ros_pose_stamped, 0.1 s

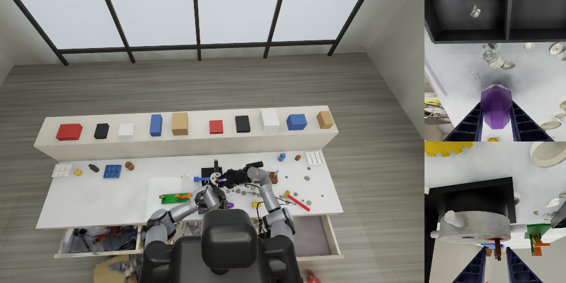R 438 -36 69, 12 71 -69, -99 16 0, 25. L 293 -83 17, 1 -34 -94, 100 3 0, 31. Camera 31 19 1317, 49 -2 -87, -5 -100 0
right_pose: {position: {x: 0.4384, y: -0.0362, z: 0.0694}, orientation: {x: -0.594, y: 0.702, z: 0.256, w: 0.299}}
right_gripper: {position: 0.0250}
left_pose: {position: {x: 0.2926, y: -0.0832, z: 0.0174}, orientation: {x: 0.686, y: 0.708, z: -0.117, w: 0.124}}
left_gripper: {position: 0.0309}

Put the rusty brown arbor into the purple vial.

right_pose: {position: {x: 0.4381, y: -0.0350, z: 0.0663}, orientation: {x: -0.594, y: 0.702, z: 0.254, w: 0.299}}
right_gripper: {position: 0.0262}
left_gripper: {position: 0.0000}
